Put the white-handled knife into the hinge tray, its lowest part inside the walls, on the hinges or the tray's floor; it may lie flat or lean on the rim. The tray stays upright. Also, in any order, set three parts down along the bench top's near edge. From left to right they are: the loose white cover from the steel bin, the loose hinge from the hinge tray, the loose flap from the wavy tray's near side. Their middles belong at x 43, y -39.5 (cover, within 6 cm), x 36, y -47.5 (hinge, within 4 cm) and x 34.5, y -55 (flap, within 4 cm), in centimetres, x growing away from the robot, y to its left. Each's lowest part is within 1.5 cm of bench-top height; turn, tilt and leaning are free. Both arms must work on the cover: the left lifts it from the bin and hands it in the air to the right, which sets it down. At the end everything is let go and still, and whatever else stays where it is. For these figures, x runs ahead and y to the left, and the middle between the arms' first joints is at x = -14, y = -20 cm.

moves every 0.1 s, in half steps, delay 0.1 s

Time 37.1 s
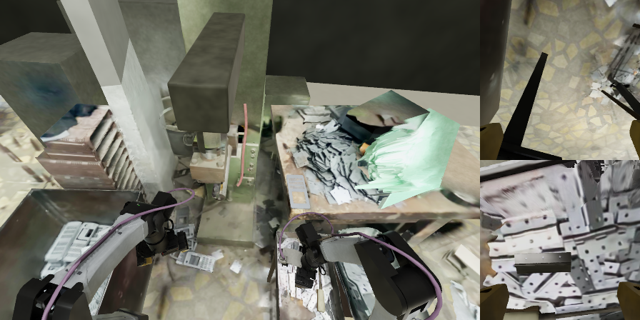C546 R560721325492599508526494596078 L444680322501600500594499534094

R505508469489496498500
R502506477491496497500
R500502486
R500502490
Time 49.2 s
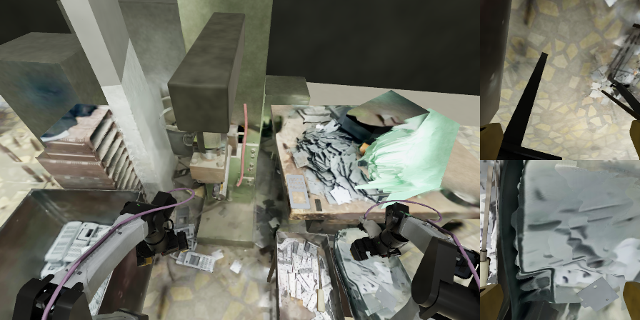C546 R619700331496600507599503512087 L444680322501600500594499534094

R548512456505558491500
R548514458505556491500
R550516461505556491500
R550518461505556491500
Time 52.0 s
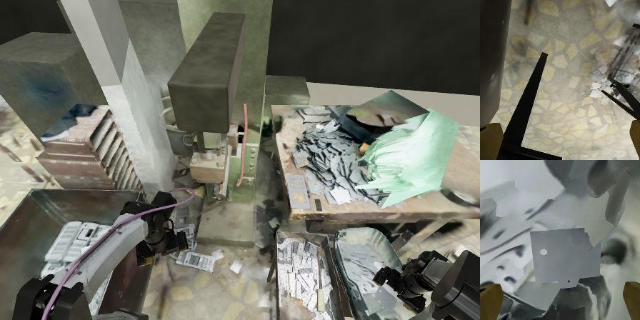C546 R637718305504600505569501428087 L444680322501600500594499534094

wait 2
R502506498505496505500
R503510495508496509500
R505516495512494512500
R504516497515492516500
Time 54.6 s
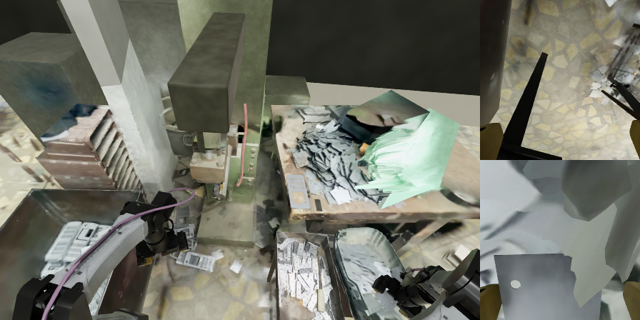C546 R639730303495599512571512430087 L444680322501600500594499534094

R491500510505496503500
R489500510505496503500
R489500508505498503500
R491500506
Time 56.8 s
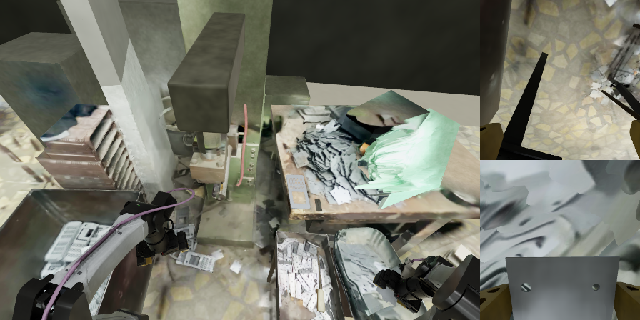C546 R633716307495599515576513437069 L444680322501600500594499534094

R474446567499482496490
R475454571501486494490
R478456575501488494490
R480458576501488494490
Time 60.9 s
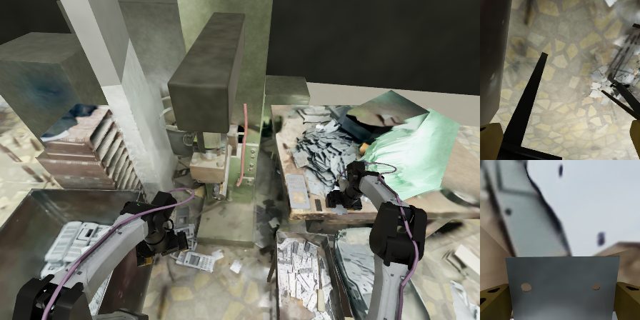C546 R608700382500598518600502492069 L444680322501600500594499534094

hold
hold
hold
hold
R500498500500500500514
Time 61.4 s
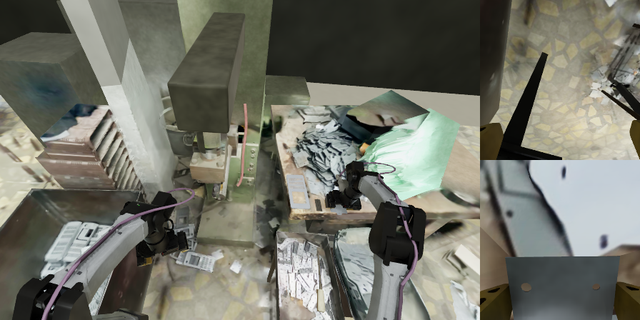C546 R607701382500598518600501492069 L444680322501600500594499534094

R500498500500500500511
R500500500498500500509
hold
hold
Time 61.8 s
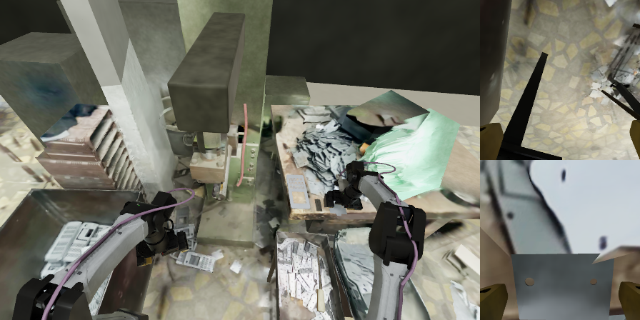C546 R607701383500598518600501492080 L444680322501600500594499534094

R499502494
R499478494
R499454494
R499430492
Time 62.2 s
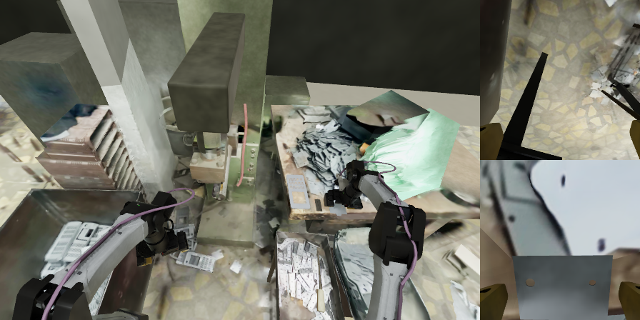C546 R607699383500598518600501492080 L444680322501600500594499534094

R496418488500500500500
R487418472502500500500
R481412458504500499500
R474402450510500498500
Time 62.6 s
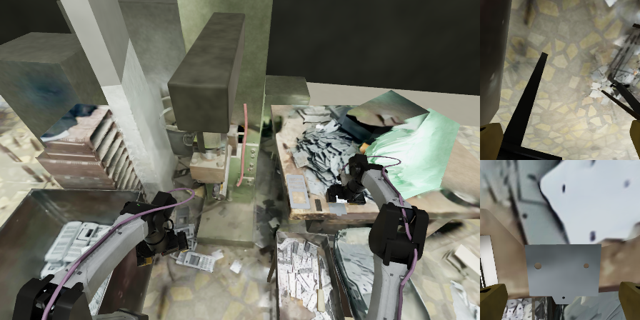C546 R607692382500598517600501492080 L444680322501600500594499534094

R469396444514502498500
R469402444516502497500
R469410448516504497500
R482438466514504498500
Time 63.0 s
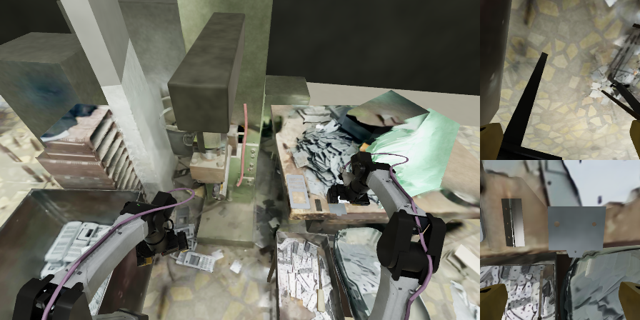C546 R602680374501598520600501494080 L444680322501600500594499534094

R493458483510506498500
R501476496508506499500
R502482498506506499500
R502482498506504499500
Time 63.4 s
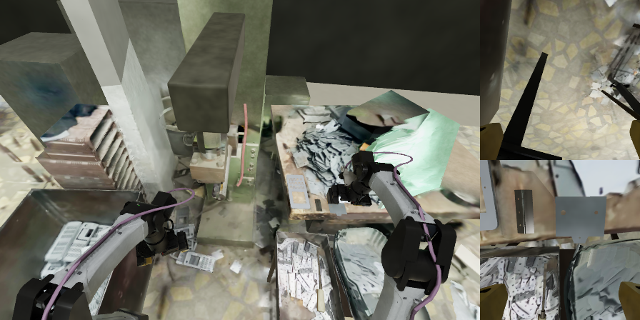C546 R600675371502597523600500494080 L444680322501600500594499534094

R500482498506504501500
R500482498506504501500
R500482498506502501500
R500486500
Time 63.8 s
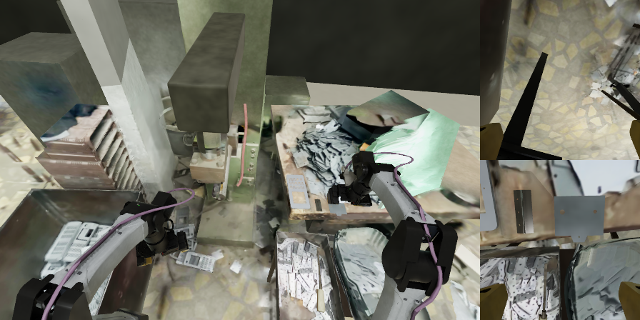C546 R600675371502597524600500492080 L444680322501600500594499534094

R500492500
hold
R500504500
R500504500
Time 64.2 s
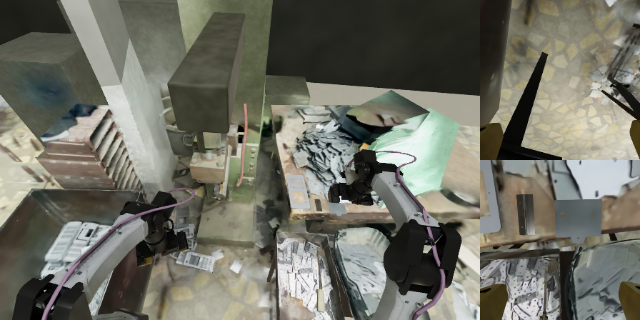C546 R600673371502597526600500492080 L444680322501600500594499534094

R502504500
R502504500
R502504500
R500504500
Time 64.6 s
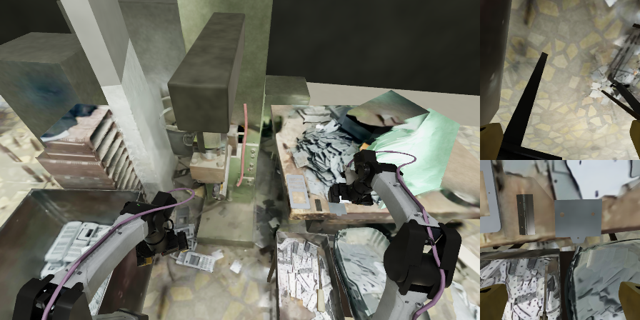C546 R600673371502597526600500492080 L444680322501600500594499534094

R500504500
R500504500
hold
hold
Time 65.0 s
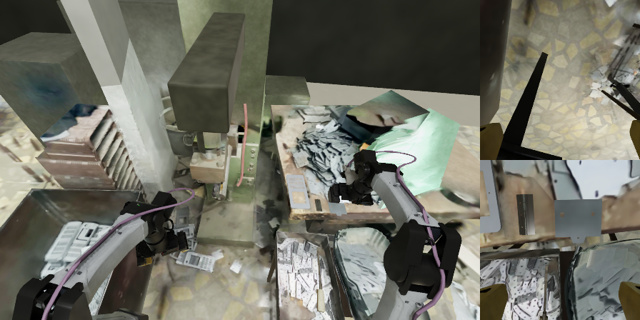C546 R600673371502597526600500492080 L444680322501600500594499534094

hold
hold
hold
hold
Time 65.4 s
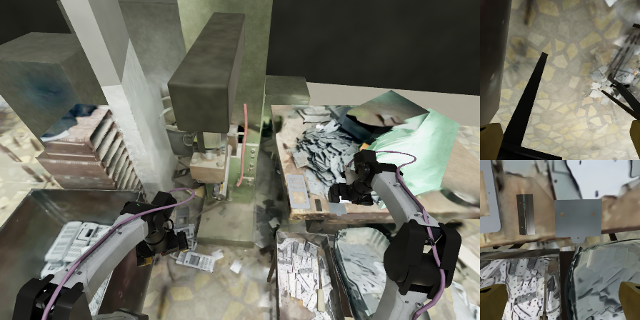C546 R600673371502597526600500492080 L444680322501600500594499534094

done
